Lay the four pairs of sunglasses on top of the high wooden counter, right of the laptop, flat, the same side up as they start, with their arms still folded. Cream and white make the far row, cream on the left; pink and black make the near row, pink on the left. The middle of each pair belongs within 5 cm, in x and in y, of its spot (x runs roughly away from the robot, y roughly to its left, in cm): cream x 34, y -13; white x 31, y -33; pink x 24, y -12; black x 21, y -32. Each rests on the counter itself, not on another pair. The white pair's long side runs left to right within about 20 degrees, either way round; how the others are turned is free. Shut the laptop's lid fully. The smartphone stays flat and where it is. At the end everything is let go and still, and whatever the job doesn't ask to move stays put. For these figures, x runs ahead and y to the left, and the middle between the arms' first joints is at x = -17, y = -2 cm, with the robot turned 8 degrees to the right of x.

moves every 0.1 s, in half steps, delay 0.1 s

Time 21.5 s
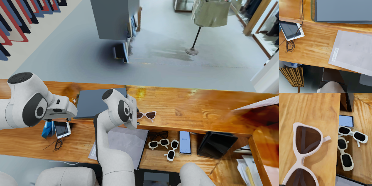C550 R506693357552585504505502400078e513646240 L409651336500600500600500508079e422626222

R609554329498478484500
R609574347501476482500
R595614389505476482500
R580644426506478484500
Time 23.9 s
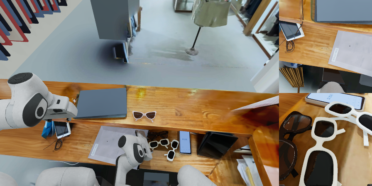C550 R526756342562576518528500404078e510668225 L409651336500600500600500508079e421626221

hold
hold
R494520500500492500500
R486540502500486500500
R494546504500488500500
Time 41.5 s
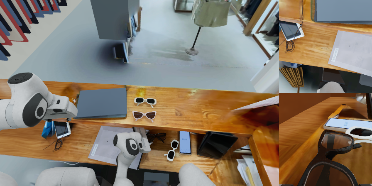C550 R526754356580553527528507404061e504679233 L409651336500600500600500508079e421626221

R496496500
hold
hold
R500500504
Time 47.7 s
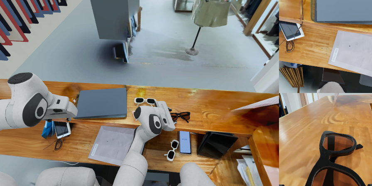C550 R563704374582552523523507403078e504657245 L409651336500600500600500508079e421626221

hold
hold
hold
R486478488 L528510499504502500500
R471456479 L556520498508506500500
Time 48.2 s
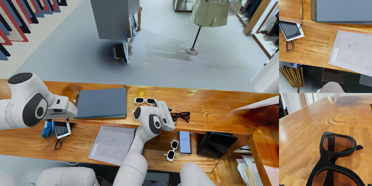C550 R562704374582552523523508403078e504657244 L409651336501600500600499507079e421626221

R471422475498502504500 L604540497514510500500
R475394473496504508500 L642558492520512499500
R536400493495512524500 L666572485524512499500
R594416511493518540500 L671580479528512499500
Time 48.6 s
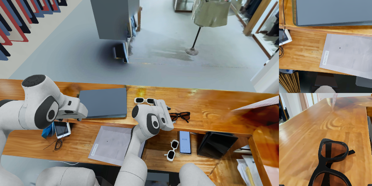C550 R559693370580555523521511403078e506655242 L428655338503600505600497499079e420629219

R643438530492524552500 L667582475530510499500
R669458539488526564500 L663582477530510499500
R673468545488526572500 L659582479530510499500
R668470551492524574500 L658582483528510499500
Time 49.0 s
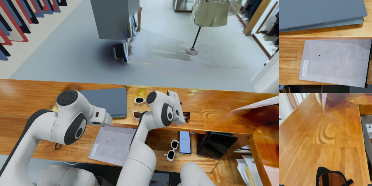C550 R580682373569571512504513401078e510643252 L456664336505598518599497489079e416634215

R660468555494522576500 L656580485528508499500
R656466557496522576500 L656580489526508497500
R654464555494522576500 L656582493524510497500
R654462555496522578500 L658586497520510499500
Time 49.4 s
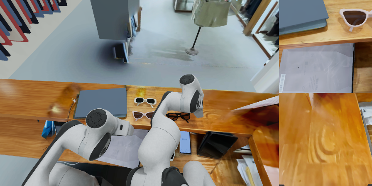C550 R604676378545589504487512402078e524625270 L481674333509595531598497480079e414633216

R654460555496522576500 L656594501516510500500
R654458555498522576500 L656602503510510500500
R630464548500516564500 L654610505504510502500
R607470541500512554500 L654616507498510502500
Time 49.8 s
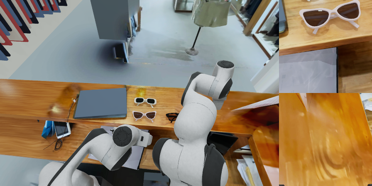C550 R625670384516599500471505404078e546612284 L504687332512591540596500472079e421625224

R569482528499506536500 L648624514492508502500
R537492519497504522500 L647632516486508502500
R516496510496502512500 L639640518480508505500
R508498502496502506500 L627638518478508505500
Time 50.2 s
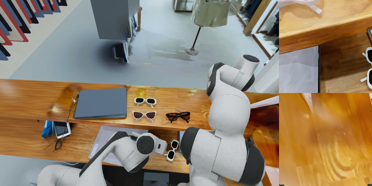C550 R632668388501600502469502405078e564607287 L524706331511592538594503466079e438616239

R512498496494502502500 L596602515480504501500e602472647
R516500494494502502500 L582586514480502499500e588490625
R518500493 L564566512484502498500
R516502498 L564578510486504504500
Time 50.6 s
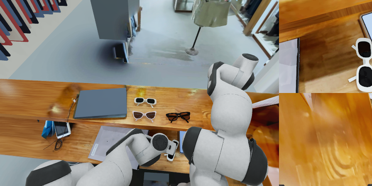C550 R632668388502600499469500405078e566606287 L538721332511595528593500462079e454612258

R512502500 L552574506490504504500
R504502500 L564600508488506508500
L578628510484508510500
R496500502 L589654515484510514500
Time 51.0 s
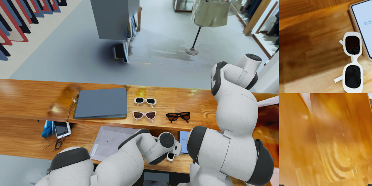C550 R634668388499600500468499405078e569606287 L549730331513597518591495460079e465617266

R496498500 L593674521485510518500
L577664522489508520500
L563646520491506518500
L537606517494504514500
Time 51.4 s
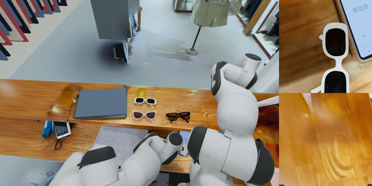C550 R633668388499600499469499405078e569606287 L562747332510599511590496456079e480627270

L518572513494502512500
L502548512496502510500
L494536510496502508500
L488534510496500506500
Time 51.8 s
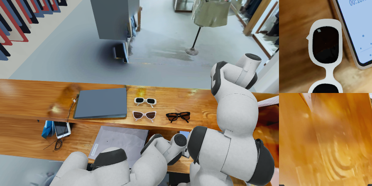C550 R633668388500600499469499405078e569606287 L566752332508599510589498455079e486634271

L486536510496500508500
L486534510498500506500
L492526508
R500504498 L498514502
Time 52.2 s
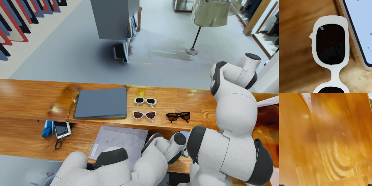C550 R633668388500600499468499405078e568606287 L564756334505599509589499455079e487635272

R500504498 L502504498
R498504500 L504496498
R498504500 L502494498
R498504500 L500494500
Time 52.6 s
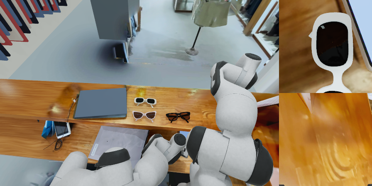C550 R633668388500600499468499405078e568606287 L564757333505599509589500455079e488636272

L498496500
L496496500
L496496500
L496496500
L496496500
L496496500
L500508506
L504522514
L504532514
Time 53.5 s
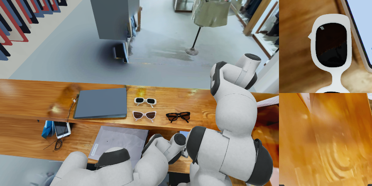C550 R633668388500600499468499405078e568606287 L564757334505599509589499455079e488637272

L506542514
L508546510
L512546508e528542495
L514536508e524536493
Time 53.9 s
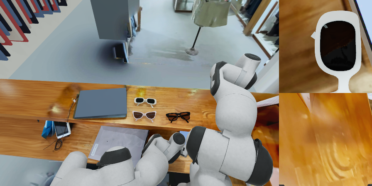C550 R633668388500600499468499405078e568606287 L563761335504600507590499456079e489638273

L514526508
L514518506504502500495
L512512506504502500495
L512510506504502500494
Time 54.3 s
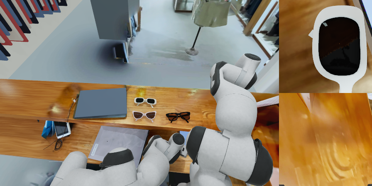C550 R633668388500600499468499405078e568606287 L564763335505600507590499456070e491641273

L508510504504502500494
L506508504504502500495
L502504504502500500494
L500502502502500500495
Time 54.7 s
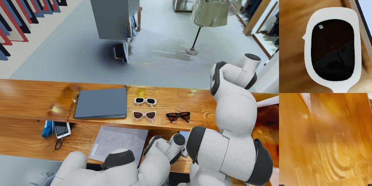C550 R633668388500600499468499405078e568606287 L565764335505600509589500455062e492642272

L500498500500500500495
L496468496500500500494
L494440490500500500494
L492420486500500500494
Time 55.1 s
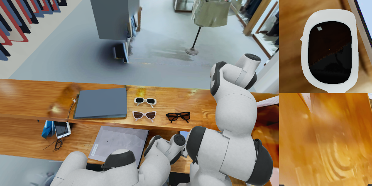C550 R633668388500600499468499405078e568606287 L566763336505599511589500455048e491641271

L485410478496498502494
L477430477494498504495
L471454479492496504495
L467478483492494504507
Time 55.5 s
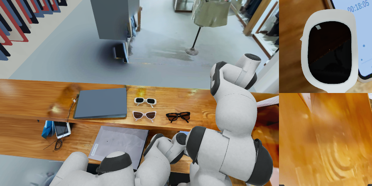C550 R633668388500600499468499405078e568606287 L568753336508599512588499453048e489638269

L468490487494494506500
L470494487494496506500
L474492487494496506500
L480490487494496504500
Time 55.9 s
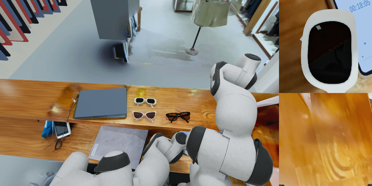C550 R633668388500600499468499405078e568606287 L566753335506599511589500454048e488636269

L488490488496496502500
L494492492
L498496496
hold
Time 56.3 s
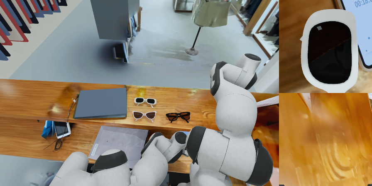C550 R633668388500600499468499405078e568606287 L564751334505599509589500455048e486634269

L502504500
L504506502
L504506502
L504504502
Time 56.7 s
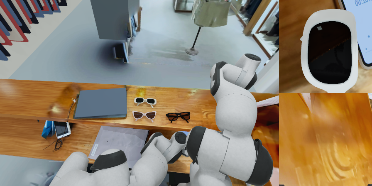C550 R633668388500600499468499405078e568606287 L564751333504600509590500455048e485633269

L504504504
L504504504
L504504504
L504504504
L492478496
L480454489
L465406479500502500500
L451362467
L445328464494506498500
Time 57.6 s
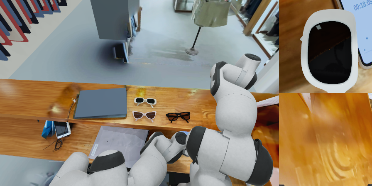C550 R633668388500600499468499405078e568606287 L563746333504599512589502455048e482630268

L445310466492508498500
L447310472490508498500e349390527
L449316478488508498500e351404544
L458328497488516498500
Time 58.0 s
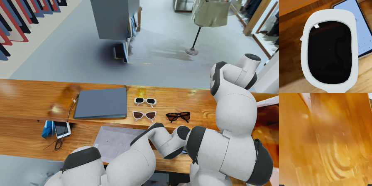C550 R633668388500600499468499405078e568606287 L559714332505599514587503451048e464616269

L466340515488524498500
L484376561488536500500
L499404598488548500500
L512446634492558502500
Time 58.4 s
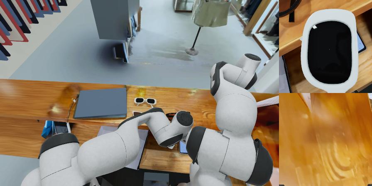C550 R633668388500600499468499405078e568606287 L556692339507599510580500439048e454610276

L525478651494562502500
L535502659498564504500
L543518661502564506500
L551524663502566508500e642600558
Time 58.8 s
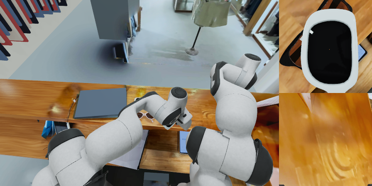C550 R633668388500600499468499405078e568606287 L557687362511599505559498419048e462614282

L557522664502566508500e634612580
L559518666502568506500
L561514670502568504500
L556534642500558502500
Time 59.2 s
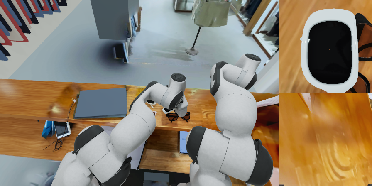C550 R633668388500600499468499405078e568606287 L561690386510599503533500406048e477626293

L550554619500550502500
L542564571500534502500
L537564535500524500500
L532546511500516498500
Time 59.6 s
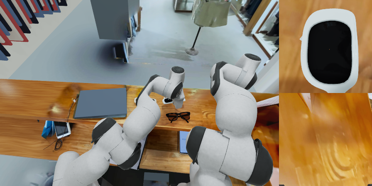C550 R633668388500600499468499405078e568606287 L564698400509600502518500402048e483637305

L526530501500512496500
L522516505500510494500
L516512508502508494500
L516504510502508494500
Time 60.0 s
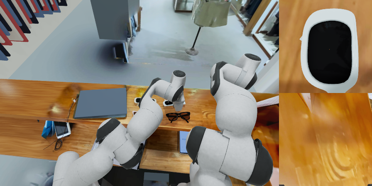C550 R633668388500600499468499405078e568606287 L566704400507600500515499401048e486642307

L514502510502506494500
L514502510502506494530
L514502510502506494530
L514502510502506494521
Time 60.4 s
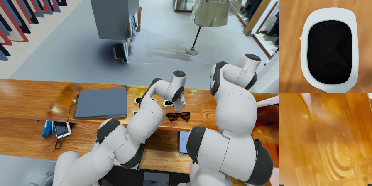C550 R633668388500600499468499405078e568606287 L566705400507600501515500401077e486642307

L514500510502506494500
L512498508502506494500
L508496508500504496500
L504496506
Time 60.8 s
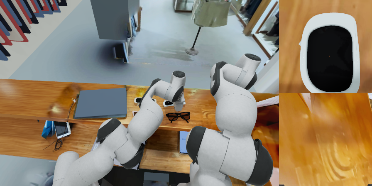C550 R633668388500600499468499405078e568606287 L567705400509600501513500401078e486643307

L502498504
hold
hold
L498500496
